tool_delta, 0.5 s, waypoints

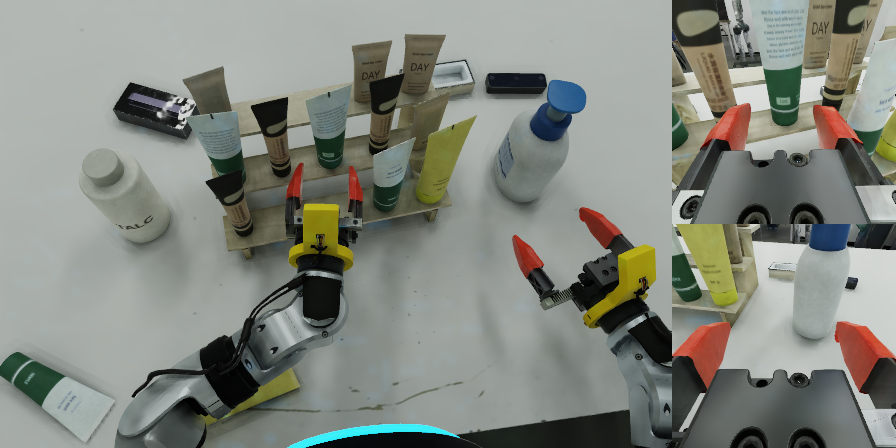R 253 550 243, -38 18 91, 92 1 39, 87. L -12 518 300, 4 2 100, 100 2 -4, 52. Camera 639, 0 91 41, 100 0 0

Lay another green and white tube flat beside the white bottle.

R500500500 L501503542499500500499
